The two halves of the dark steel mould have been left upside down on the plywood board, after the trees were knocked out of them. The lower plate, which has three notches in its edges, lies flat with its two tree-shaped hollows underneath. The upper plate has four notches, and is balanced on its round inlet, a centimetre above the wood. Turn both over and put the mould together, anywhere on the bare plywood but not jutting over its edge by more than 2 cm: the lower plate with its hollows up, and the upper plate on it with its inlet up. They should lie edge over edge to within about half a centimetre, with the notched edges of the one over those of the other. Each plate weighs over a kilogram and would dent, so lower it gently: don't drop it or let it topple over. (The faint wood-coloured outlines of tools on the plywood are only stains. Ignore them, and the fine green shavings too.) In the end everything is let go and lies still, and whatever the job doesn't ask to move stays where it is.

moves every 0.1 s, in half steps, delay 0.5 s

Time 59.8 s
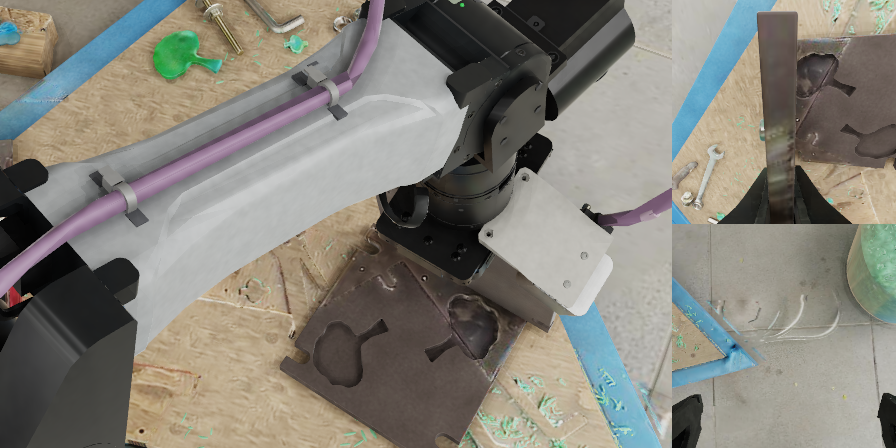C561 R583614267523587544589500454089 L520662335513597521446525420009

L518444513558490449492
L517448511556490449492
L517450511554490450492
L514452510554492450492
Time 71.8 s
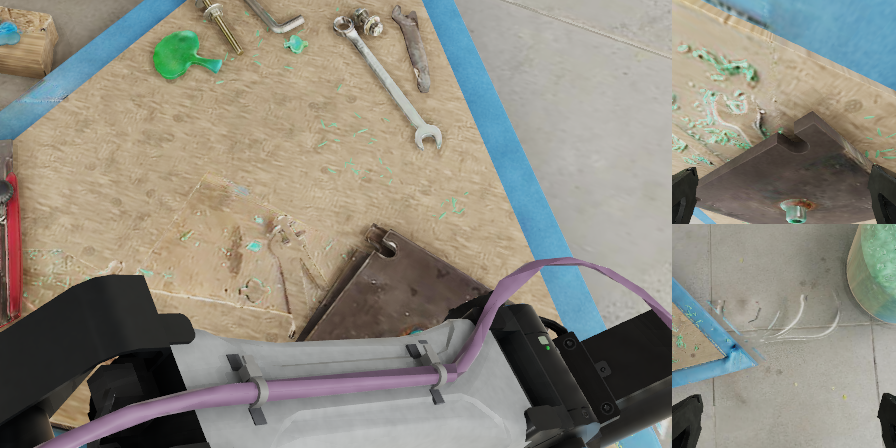C561 R583614267523587544589500454089 L520686308498595532402504480089

L462520506497498514500
L454520513498498518500
L448520521501496519500
L448520526503498520500
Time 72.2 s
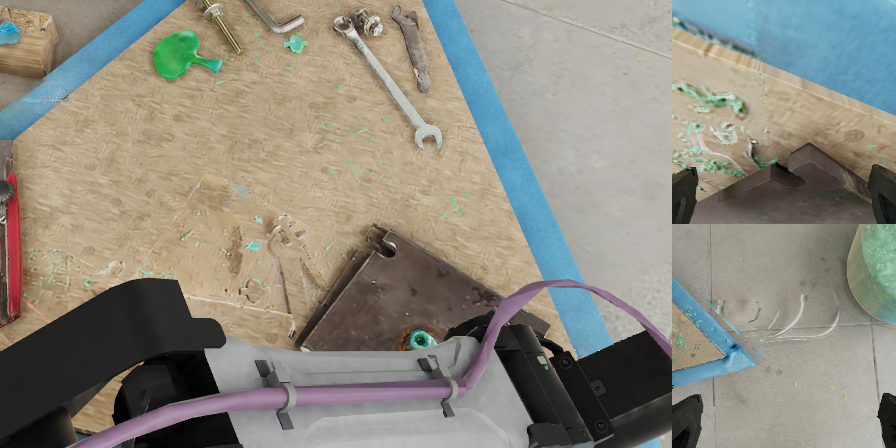C561 R583614267523587544589500454089 L520690307497595531402504480089

L453518524505498519500
L457516522506500517500
L457514527506498517500
L454514532508498516500
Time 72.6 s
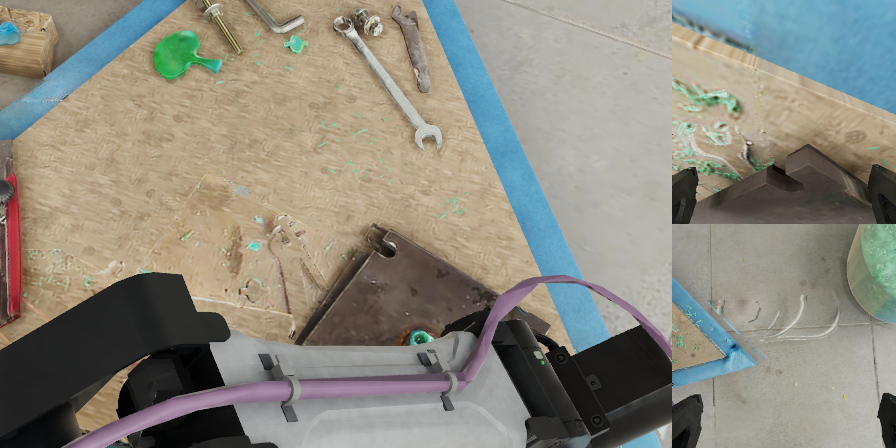C561 R583614267523587544589500454089 L519691308496595531402503479089

L454514532508498516500
L453514535509496518500
L451514535509496518500
L451514535509496518500
